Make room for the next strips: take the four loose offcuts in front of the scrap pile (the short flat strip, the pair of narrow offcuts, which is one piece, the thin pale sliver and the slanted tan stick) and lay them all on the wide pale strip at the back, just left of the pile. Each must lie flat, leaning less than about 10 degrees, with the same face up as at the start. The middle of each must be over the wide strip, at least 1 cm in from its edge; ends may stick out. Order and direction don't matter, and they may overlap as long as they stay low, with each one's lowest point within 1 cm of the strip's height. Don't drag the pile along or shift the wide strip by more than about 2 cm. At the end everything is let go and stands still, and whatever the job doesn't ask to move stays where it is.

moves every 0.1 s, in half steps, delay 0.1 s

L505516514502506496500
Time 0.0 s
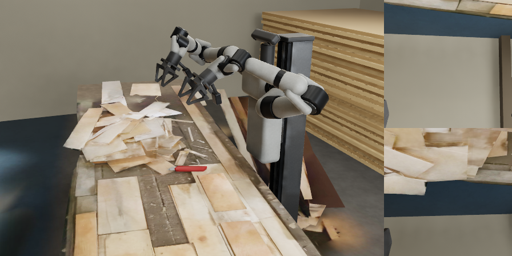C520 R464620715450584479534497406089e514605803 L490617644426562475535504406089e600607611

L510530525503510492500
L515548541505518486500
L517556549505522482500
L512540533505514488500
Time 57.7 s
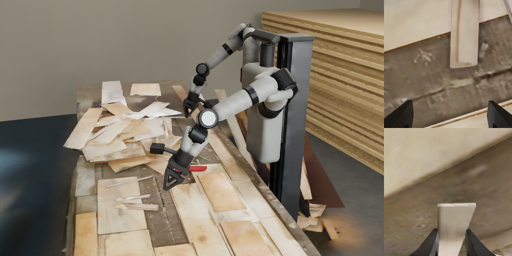C520 R492689808473596510467501406019e567581810 L478671581450587505509500600053e572593613

R494494494
R494494494
R494494496
R496496498
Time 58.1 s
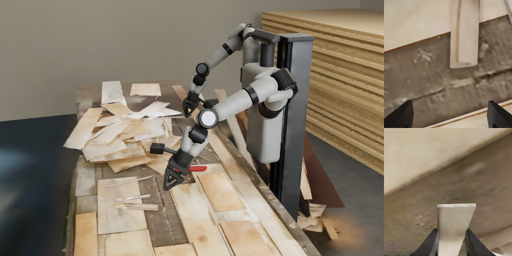C520 R491688808472596510467500406019e567581810 L478671581450587505509500600053e572593613

hold
hold
R497478488
R495456478
R493434456
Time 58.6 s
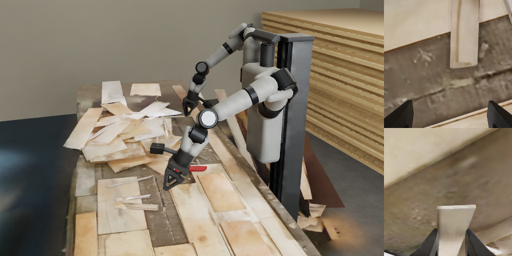C520 R491685806472596510467500406019e569581810 L478671581450587505509500600053e572593613

R498426448
R497426426
R494434418
R499454422
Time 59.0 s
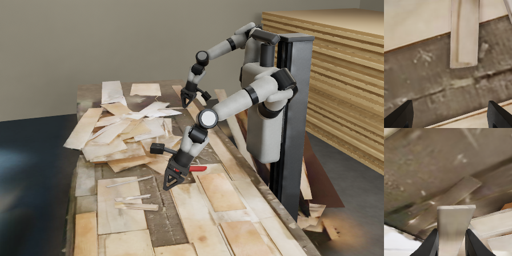C520 R489670793472595510467500406019e575581810 L478671581450587505509500600053e572593613

R497468432500498500490
R496476438
R495484456
R495488452500494500490
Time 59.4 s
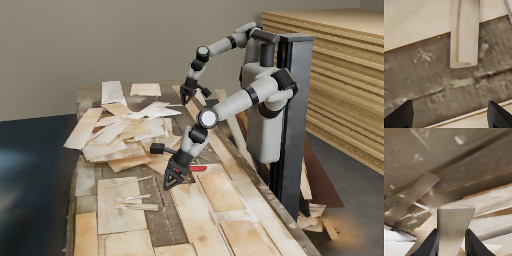C520 R489663779472595509468500405019e575581810 L478671581450587505509500600053e572593613

R494490442502492500490
R493484424500490500490
R496492448500492500490
R495494452502492500490
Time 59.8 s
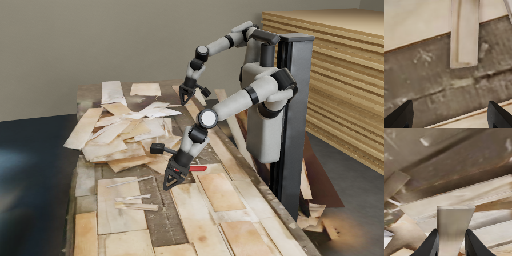C520 R488660768471595508472499404019e570580810 L478671581450587505509500600053e572593613

R492496440502492500490
R493494420500488500490
R498500448500492500490
R497502450502492500490
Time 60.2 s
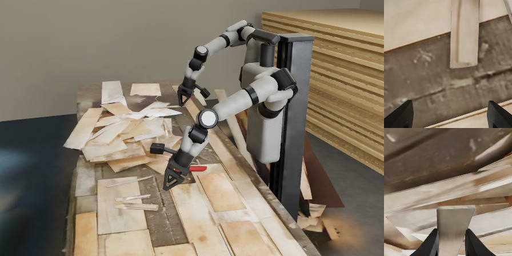C520 R486657756469595506478499402019e562579809 L478671581450587505509500600053e572593613

R494504440502490498490
R493504422500486498490
R498506448500490498490
R497506450502490500490
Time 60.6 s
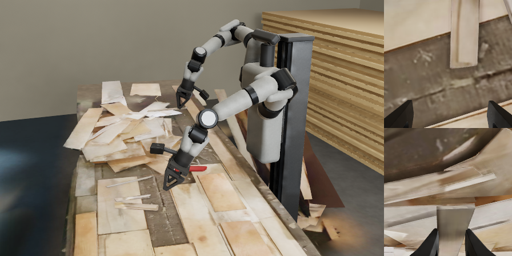C520 R484657744468595504484499401019e553578807 L478671581450587505509500600053e572593613

R494506438502488500490
R493508420500486498490e429488463
R496510448500490498490e454488469
R488504449502490502490
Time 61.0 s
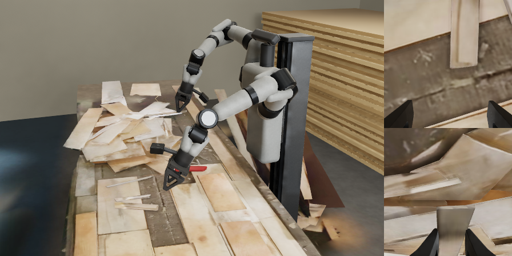C520 R483657732468595502491500400019e542577803 L478671581450587505509500600053e572593613

R486504437500488502490
R489510423500484500490
R497514450500490498490
R493514450500492500490
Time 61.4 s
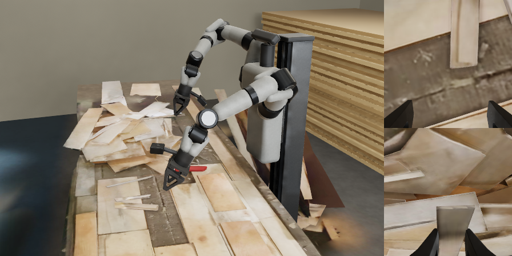C520 R481657720466594499500499400019e532576797 L478671581450587505509500600053e572593613

R488514441502490500490
R487514425502486500490
R495516450502490498490
R493518452500490498490
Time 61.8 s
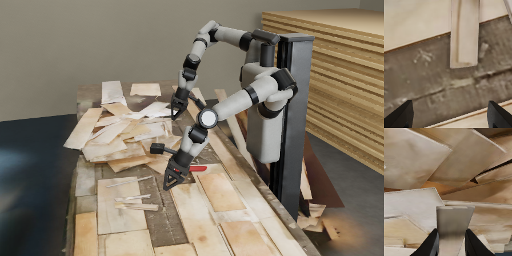C520 R478658708465594497508499400019e522577790 L478671581450587505509500600053e572593613

R488518441500488500490
R485518425500486500490
R494516448502488500490
R489516453502490502490
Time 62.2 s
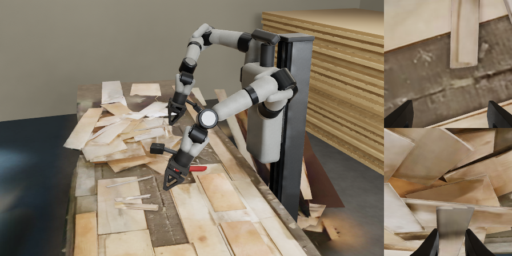C520 R476660697466594494514498401019e514580782 L478671581450587505509500600053e572593613

R484518443502488502490
R481520427500486502490
R495520450502488500490
R491522453502488500490
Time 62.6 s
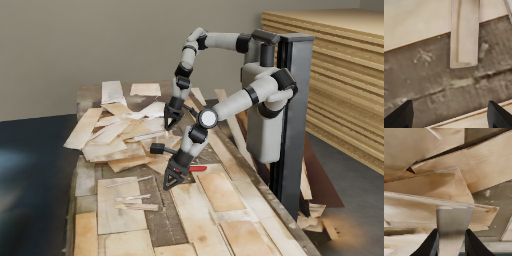C520 R473662686466594491522499402019e508583773 L478671581450587505509500600053e572593613

R484522441500488502490
R481524427500486502490
R494520448500488500490
R490520449500490500490
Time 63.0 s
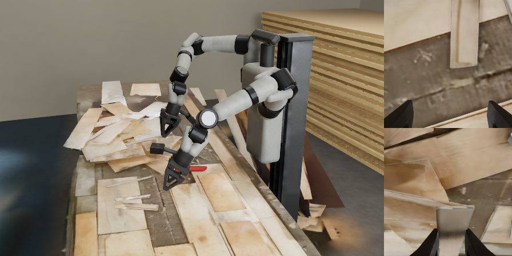C520 R469665675466593489529499404019e503588764 L478671581450587505509500600053e572593613

R484524441500488500490
R481528427500488502490e476550440
R496524446500490500490e483540459
R495530452500490500490
